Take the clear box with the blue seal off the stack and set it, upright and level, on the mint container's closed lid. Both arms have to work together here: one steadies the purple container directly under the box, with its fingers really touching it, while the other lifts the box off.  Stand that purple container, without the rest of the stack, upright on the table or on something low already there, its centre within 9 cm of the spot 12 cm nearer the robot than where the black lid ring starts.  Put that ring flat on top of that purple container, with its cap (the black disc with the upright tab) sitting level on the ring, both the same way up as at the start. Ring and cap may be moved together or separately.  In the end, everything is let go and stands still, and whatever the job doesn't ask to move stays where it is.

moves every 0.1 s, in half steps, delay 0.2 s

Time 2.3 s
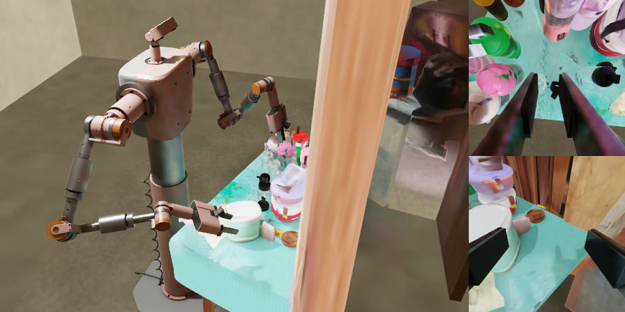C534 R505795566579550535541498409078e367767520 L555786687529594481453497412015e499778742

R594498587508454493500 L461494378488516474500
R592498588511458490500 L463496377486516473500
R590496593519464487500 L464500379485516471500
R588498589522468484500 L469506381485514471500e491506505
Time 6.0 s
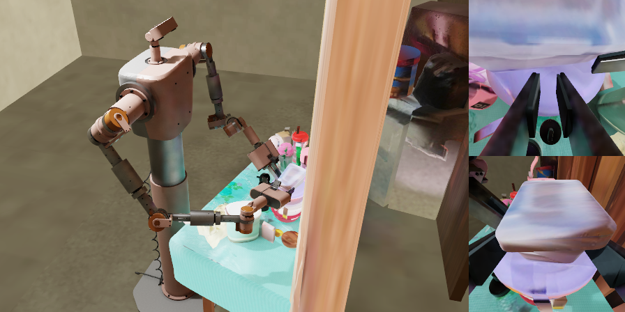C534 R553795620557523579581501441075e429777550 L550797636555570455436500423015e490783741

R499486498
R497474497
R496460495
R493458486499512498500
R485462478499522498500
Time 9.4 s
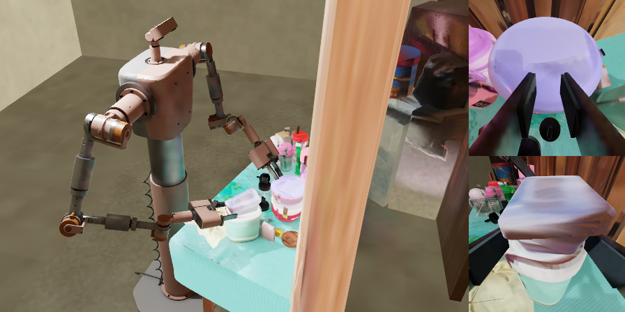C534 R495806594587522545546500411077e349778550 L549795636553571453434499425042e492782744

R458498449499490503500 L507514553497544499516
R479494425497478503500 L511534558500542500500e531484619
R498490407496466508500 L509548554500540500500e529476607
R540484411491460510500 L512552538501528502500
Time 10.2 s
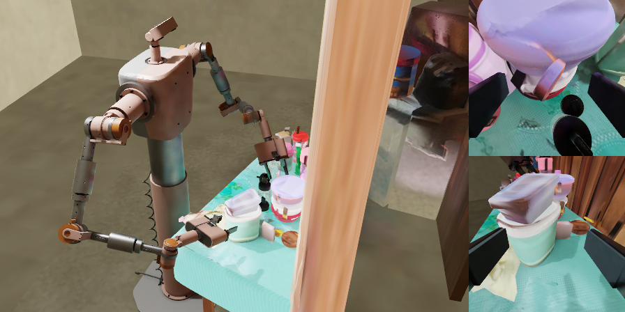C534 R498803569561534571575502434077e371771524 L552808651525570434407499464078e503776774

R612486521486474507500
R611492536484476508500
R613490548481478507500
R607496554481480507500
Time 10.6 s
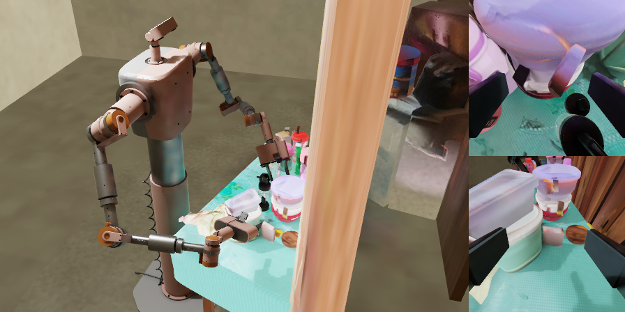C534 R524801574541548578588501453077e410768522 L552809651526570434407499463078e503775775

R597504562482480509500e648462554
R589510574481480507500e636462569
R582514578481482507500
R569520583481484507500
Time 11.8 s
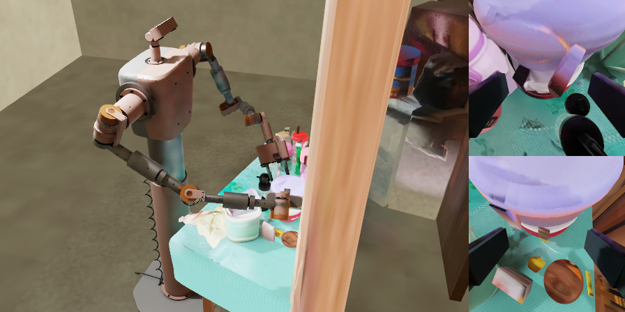C534 R554809606517572568597500476077e460751551 L552809651526570434407500464078e503775775

hold
hold
R501498508 L502500495
R501498515 L504500488
R499500522 L505500479
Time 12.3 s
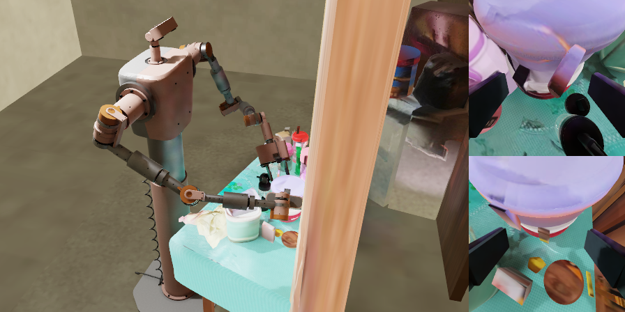C534 R554809607517572568597500476077e460752551 L553809650526570434407500464078e504775774

R499500526 L505500473
R498500529 L505500473
R499500526 L504500475
R499500520 L502500482
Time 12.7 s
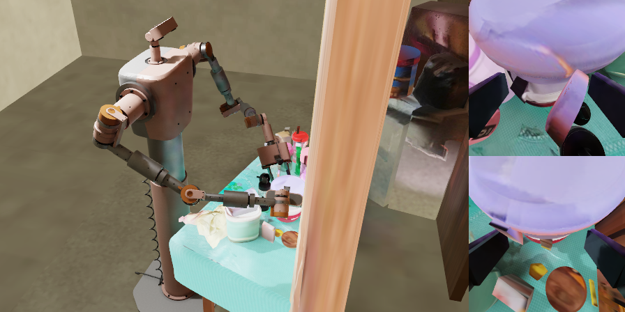C534 R554809612517572568597500475077e460752553 L554809645526570434407500464078e505776770

R499498513 L501500487
R498498511 L499498492
R496498508e500504513 L498498494
R495498508e500504513 L498496494
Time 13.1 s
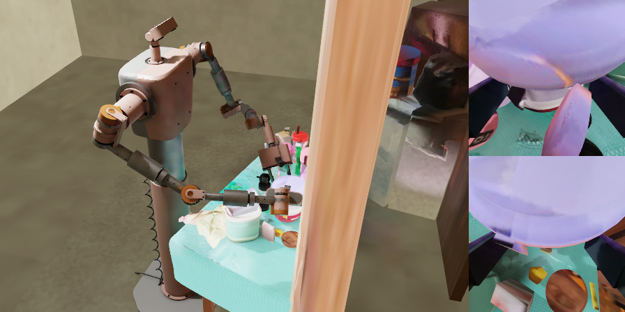C534 R555810612518572566596500473078e460753554 L554810644526571435407500463078e505776767

R497496510 L499498496
R497496510 L499498496
R495496508 L500496496
R495496508 L499496496
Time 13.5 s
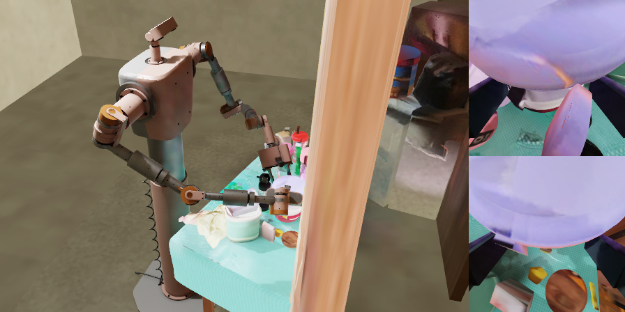C534 R555810612518572567596500473078e460753555 L554810644526571435407500463078e505776767

R495498508 L499498496
R495498508 L498498494
R495492508 L499492496
R495486508 L499486496
R495476510 L499476496
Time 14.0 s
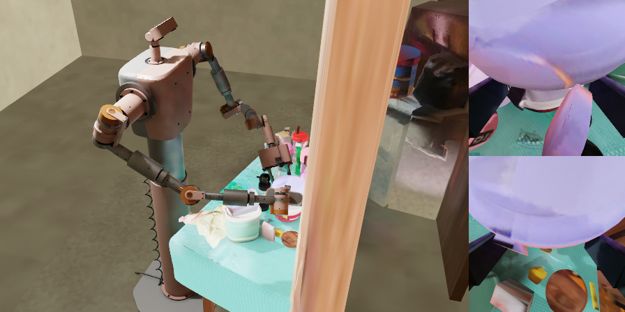C534 R555810612518572566596500473078e460753555 L554810644526571435407500463078e505775767

R493468511 L499466496
R485462516502502499500 L492462503497506499500
R475460520501506497500 L486460507495510498500
R463462526501506497500 L480460514495514498500
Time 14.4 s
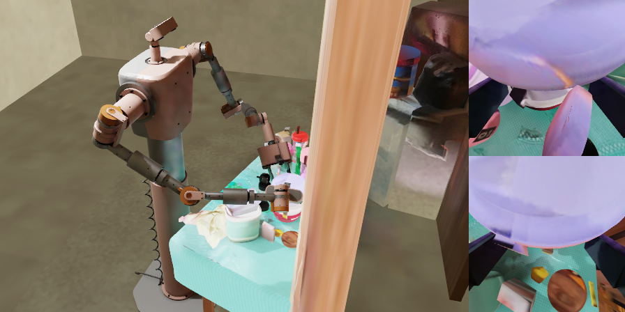C534 R553804614519573566595502470078e457756552 L553804645524572434406499465078e507774769

R456462531501508497500e457542494 L475460518495514498500
R451462535501512497500e451548501 L469460520493516498500e503490537
R449464529501514497500 L467468527496516500500
R443470531501514497500 L465472528494516500500
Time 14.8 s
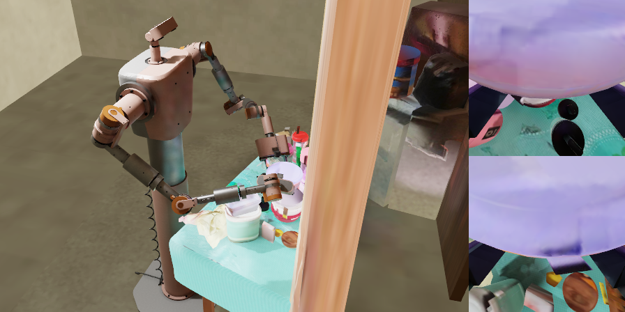C534 R544796620525572565593502462078e449763550 L547796648517568429403500476078e509771776

R442474532501516497500 L461474527493518498500
R439480531500516496500 L457482529494518500500
R437484532500516496500 L457488529494516500500
R435494532501514497500 L455496527494516500500
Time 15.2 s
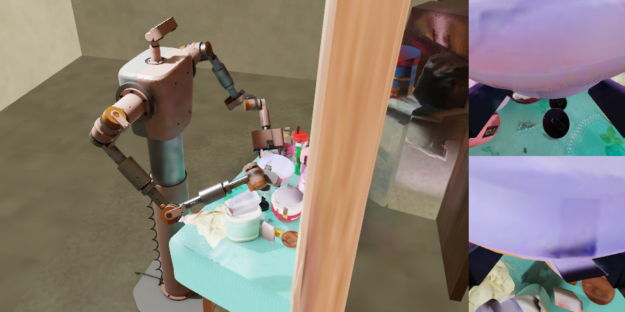C534 R532792627534572561587501450078e439771549 L538791653508564424401500490078e509768786

R433500533501514497500 L451502529492516501500
R432508536501514497500 L449510529492516501500
R430516536501514497500 L447520530494516500500
R428528537502512499500 L443532531494514500500
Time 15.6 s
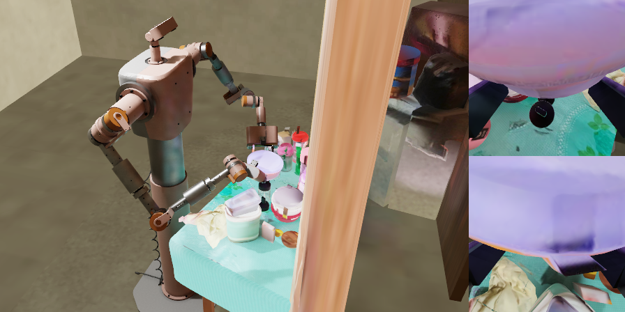C534 R521791632541570558581500442078e428777550 L530791658500560420400500500078e507765795

R427538540502512499500 L440542533494512502500
R429554543500508500500e417536535 L439556537497508503500
R429564545500506500500e415532536 L438566540497506503500
R440572545498502501500 L441576541499502503500
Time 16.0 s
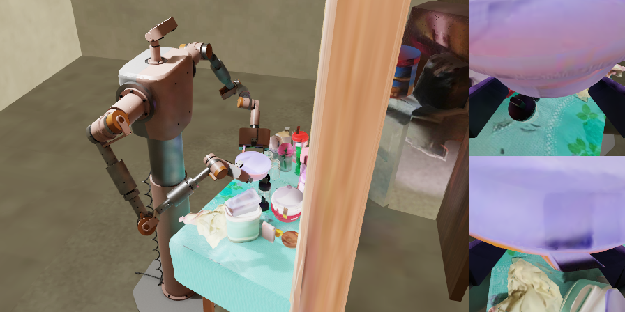C534 R505801641547570554575500434078e412785555 L517801666492556418401501510078e499764806

R444580546499496503500 L448582543503498501500
R459576540499494503500 L456580542505494502500
R471574536497492503500 L463576539505492502500
R482562532497490503500 L474566533506490500500
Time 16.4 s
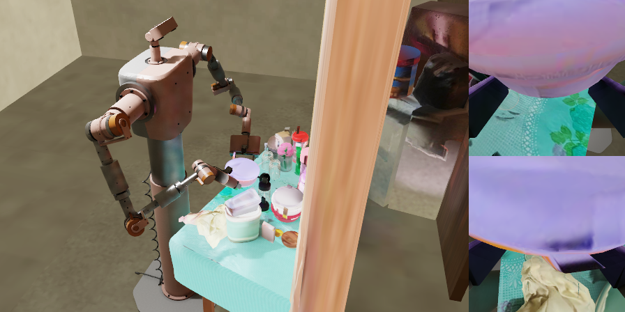C534 R495817649545571553576500435078e402788559 L507817674493558419400500508078e488765813

R489554528497490503500 L481556530506490500500
R496544523497490503500 L486546524504492500500e459508511
R499538522499490503500 L489542521505490502500
R502534516498492501500 L494536517504492500500
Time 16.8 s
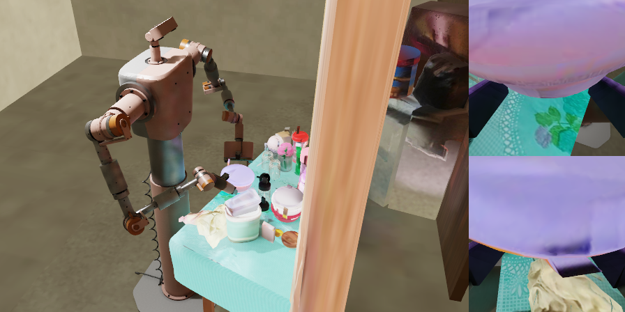C534 R493828654540574555581500441078e401789561 L503828680498561421400500502078e478767816

R501534515498494501500 L495534515504494500500
R502534510 L496536508
R500534504 L499536503
R499530503 L500530500
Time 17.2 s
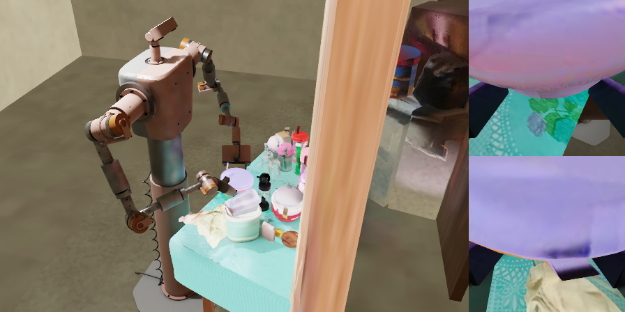C534 R494835656538574555583500444078e402789562 L502835683501563423400500498078e473768816

R499526503 L498526501
R499516503 L500516500
R499510503 L500510500
L500504500
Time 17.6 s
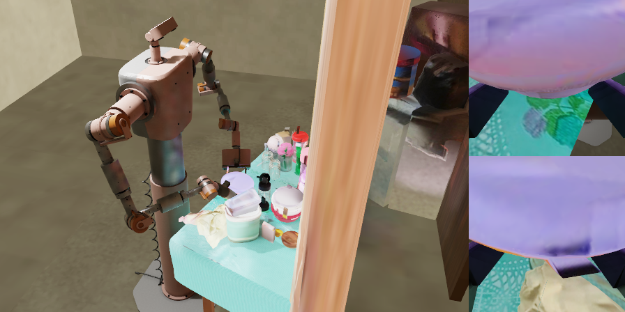C534 R494840657538574555583500444078e402789563 L502840683501563423400500498078e473769815

hold
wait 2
R500502500 L500502500e492504496
R500504500 L499506498e494504496
R500512500 L499512498
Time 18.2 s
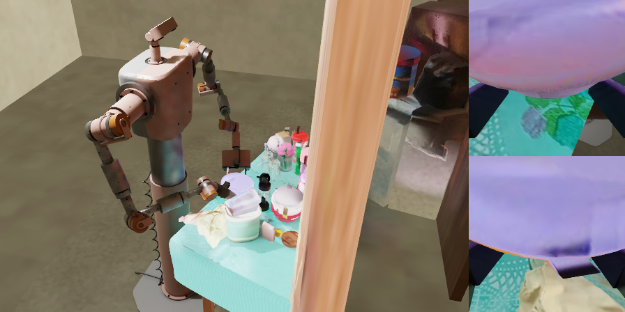C534 R494841657538574555583500444078e402789563 L503841683501563423400500498078e473769815

R500516500 L500516500
R498514501 L500514500
R500510500 L500510500
R500504500 L500504500
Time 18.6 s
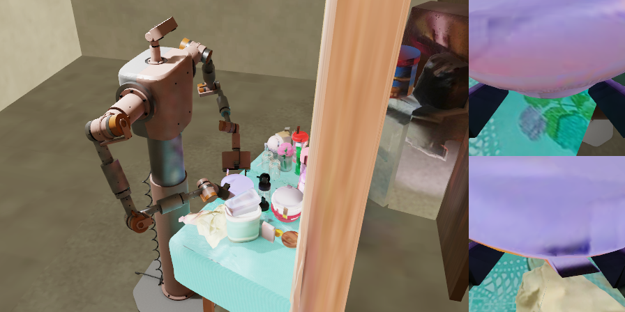C534 R494844657538574555583500444078e402789563 L502844683501563423400500498078e473770814

hold
hold
hold
R499498496 L501500504e494500502
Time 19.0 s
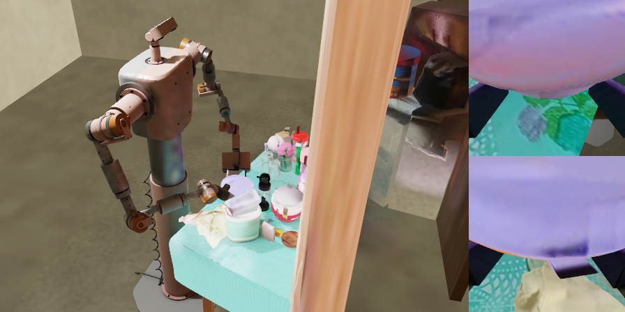C534 R494844657538574555583500444078e401789562 L502844683501563423400500498078e473769814

R497498491 L505500509e498496507
R495496481 L510498522
R492494473 L515496531
R491488469 L517492534
R491482469 L514486533
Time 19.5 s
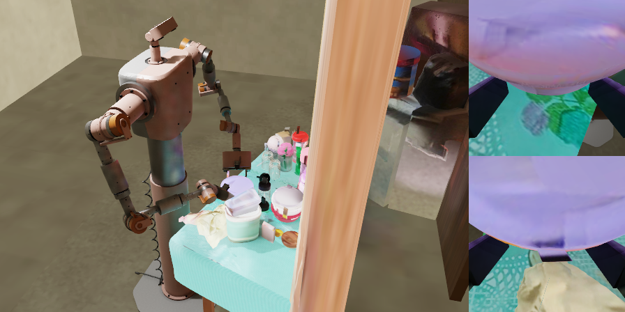C534 R492842654537574556583500445078e400789560 L504843687501563422400499498078e475766817

R491472476 L512468527
R491464482 L510452522
R493460488 L517446513502498499500
R494460489 L522446507504498500500
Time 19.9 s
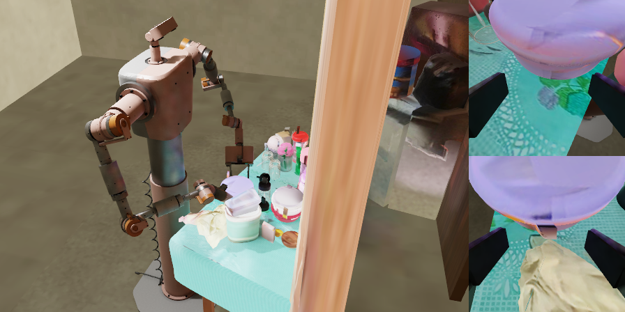C534 R490837650537574556583500445078e398788556 L507836691501562422400500498078e479762821

R497470492 L539448490508498499500e532492495
R499482496 L552454479513496500500e547504476
R500492496 L563452464517496500500
R501498497 L572446452520494501500
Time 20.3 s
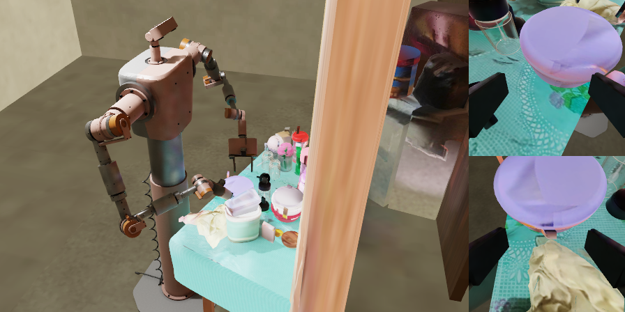C534 R488830649537574556583500445078e398788555 L516825690503569428400498494078e486761817

L573442437525492504500
L573436426527490503500
L562440413533488503500
L547452408538488505500
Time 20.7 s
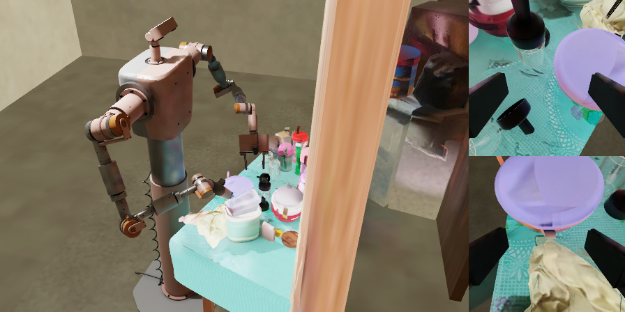C534 R488830649537574556583500445078e398788555 L530815678505582443401495485078e502766795

L531470404541488506500
L522486403543486508500
L506514412541488506500e512496302
L498536426539488507500e481500326
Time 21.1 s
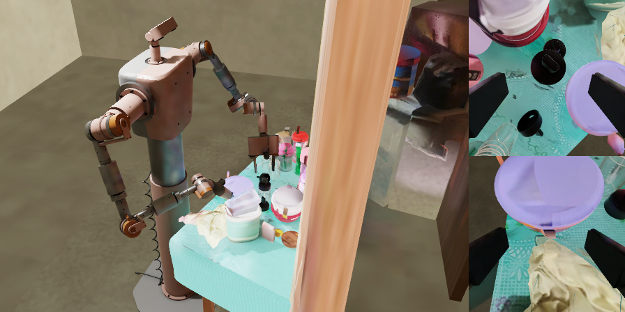C534 R488830649537574556583500444078e398788555 L536811660504596471404496473078e515767759

L487552441532488507500
L488556455525490506500
L491554476520494503500
L492548484516496503500e474500448
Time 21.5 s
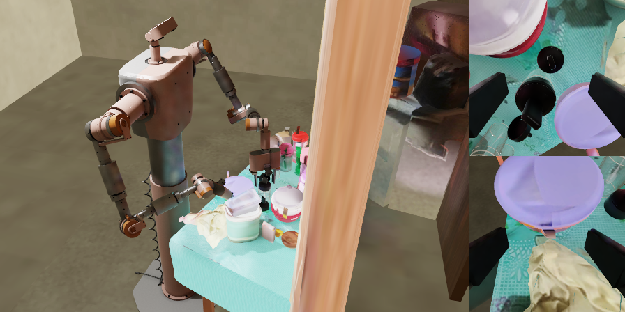C534 R489830649537574556583500444078e398788555 L535820649501600491406498466078e514766734

L495536491510496503500e476506464
L496520495505496502500
L497510499
hold
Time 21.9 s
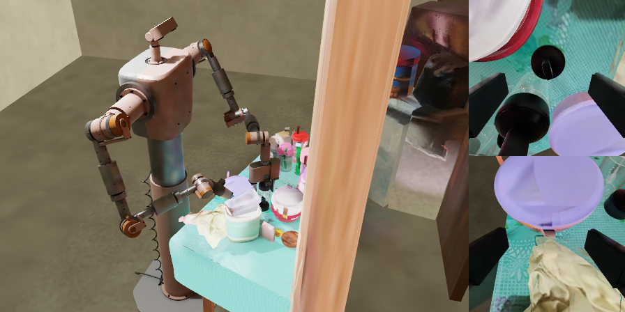C534 R489830649537574556583500444078e398788555 L533827647500600499407499463078e511765726

hold
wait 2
L500510500501502497500
L499520498502502495500
L497536497502500495500
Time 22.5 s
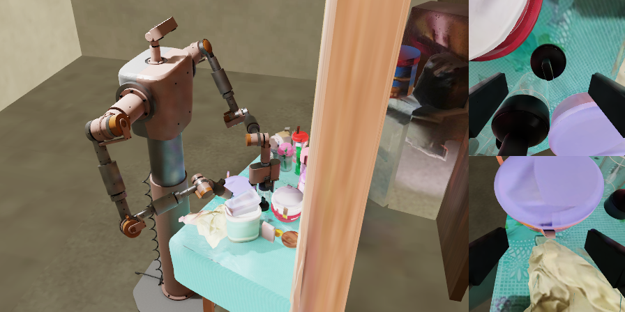C534 R489830649537574556583500444078e398788555 L534829647501600500407501463078e510766725

L497548497502500495500
L499548498
L500546500e475516494
L501538502e475516494
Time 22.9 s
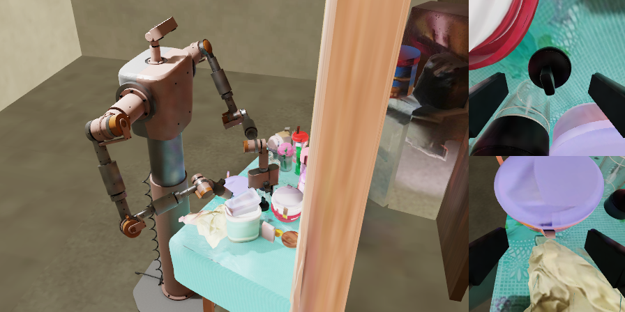C534 R489830649537574556583500444078e398788555 L534838646504600502407504463078e508767724

L499532503
L498520501
L500510500
L500504500500500500473
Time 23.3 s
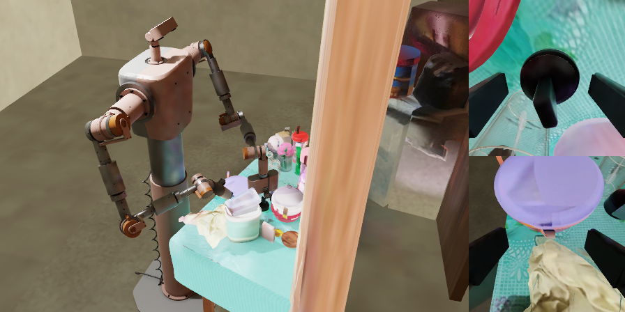C534 R489830649537574556583500444078e398788555 L533844647504600502407504463078e505769723

L501502502500500500473
L500502500500500500491
L500502500500502500495
L500500500500502500495
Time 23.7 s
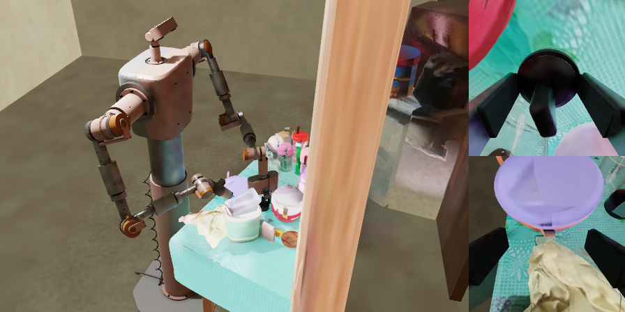C534 R489830649537574556583500444078e398788555 L534844646504600502407504463056e505769723

L500500500500500500495
L498500501500500500505
L497496499
L499490496
L495476491
L489466487
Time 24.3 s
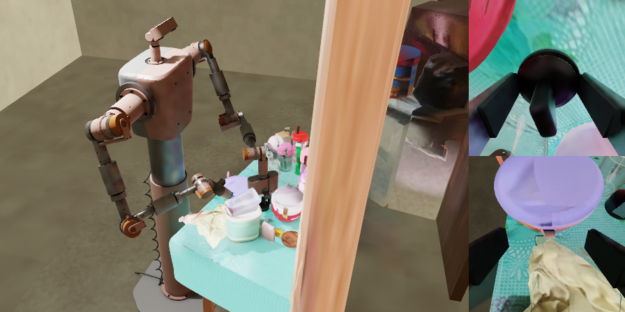C534 R489830649537574556583500444078e398788555 L533843646504600502407504464056e505769723

L479460482
L469458479
L456450484
L447444490
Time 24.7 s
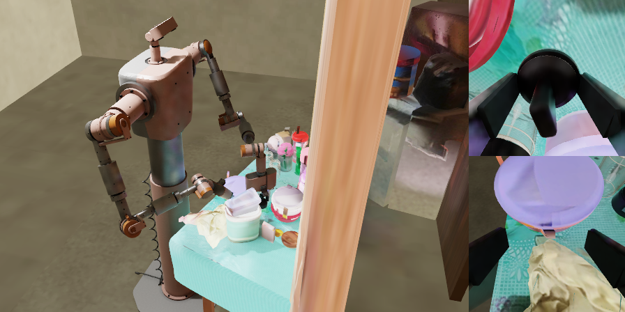C534 R489830649537574556583500444078e398788555 L529836643504600502407504464056e504769721

L444444504
L444446516
L447456536e472528521
L450462550e469532531
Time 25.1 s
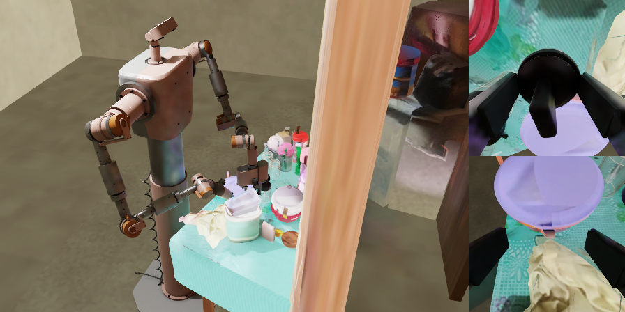C534 R489830649537574556583500444078e398788555 L516822644504600501407504464056e500771722

L453474564
L455482574
L462498576
L467514572
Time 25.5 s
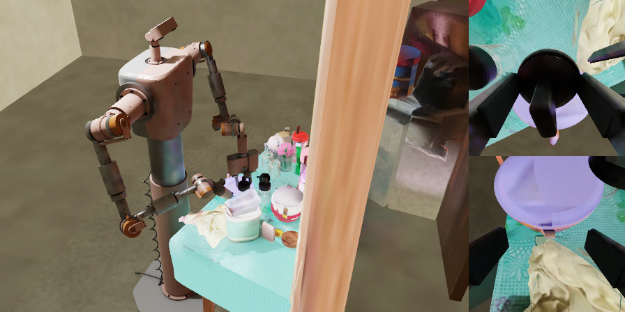C534 R489830649537574556583500444078e398788555 L508817656504600501407504464056e496777729

L478528551e462530548
L488536530e459524532
L493532515
L498524505
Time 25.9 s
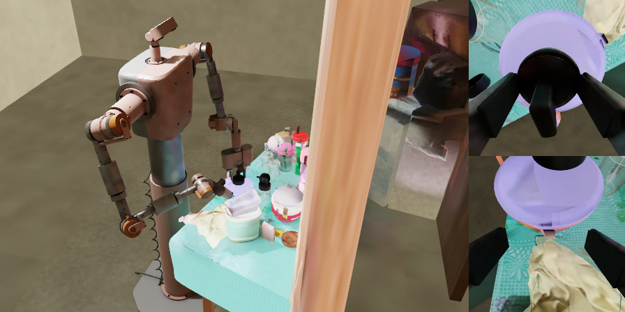C534 R489830649537574556583500444078e398788555 L503823667504600502407504464056e490782739

L498516501
L500510500e478508498
L500504500e477508496
hold
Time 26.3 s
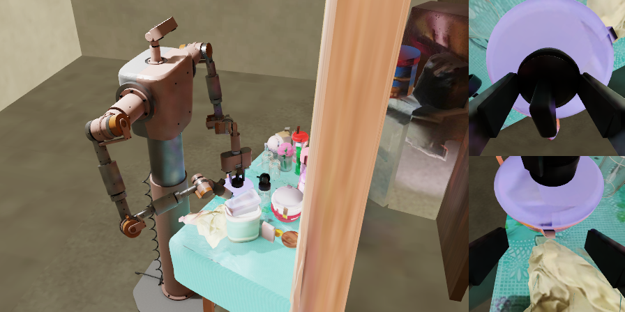C534 R489830649537574556583500444078e398788555 L503825667504600501407504464056e488783740

hold
hold
hold
L501500502500500500514
L500500500500500500512
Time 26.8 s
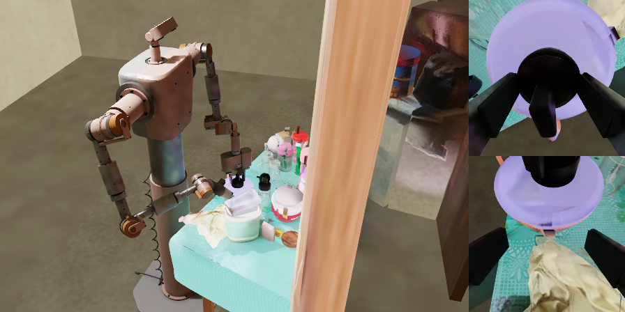C534 R489830649537574556583500444078e398788555 L503826667504600501407504464061e486784740

hold
hold
hold
hold
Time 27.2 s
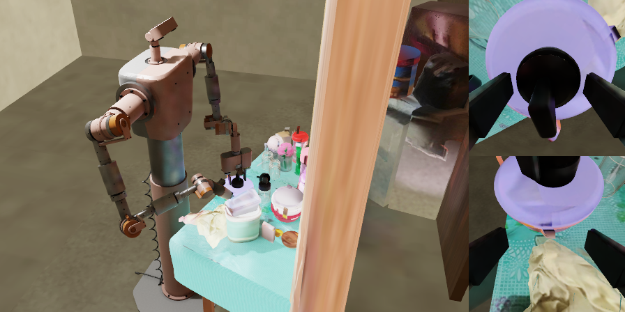C534 R489830649537574556583500444078e398788555 L503826667504600501407504464072e486784739

L501494502500500500510
L500486500500500500510
L500464500
L500446500
L501430497e500492466
L501424497e504488460
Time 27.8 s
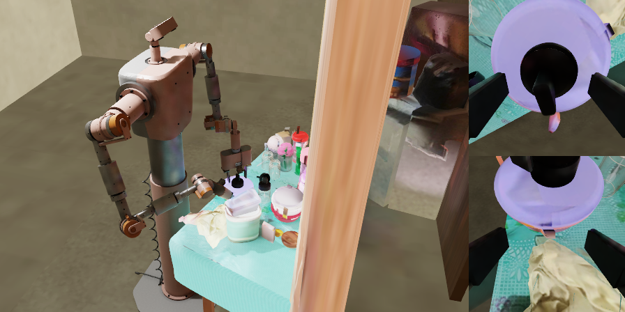C534 R489830649537574556583500444078e398788555 L503818668504600502407504464078e486783736

L500442496
L501460497
L499480498
L499494498
